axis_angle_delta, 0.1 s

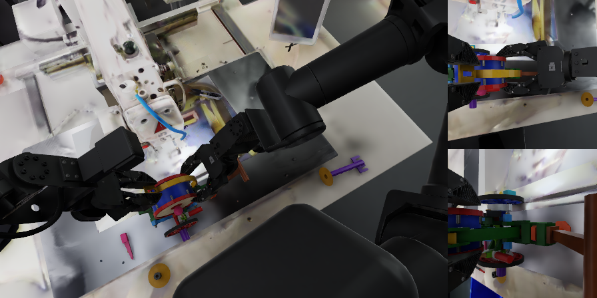R 312 16 141, 3 64 -77, -100 1 -3, 62. L 307 86 276, 0 -44 -90, -100 4 -2, 24. Camera 137 14 757, 35 -19 -92, -47 -88 0

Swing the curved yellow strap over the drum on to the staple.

right position: 0.0 0.0 0.0; rotation: 0.54 -0.58 0.61 0.1; gripper: 2.1
left position: 0.0 0.2 -0.3; rotation: -1.00 0.04 0.02 1.6; gripper: 0.0
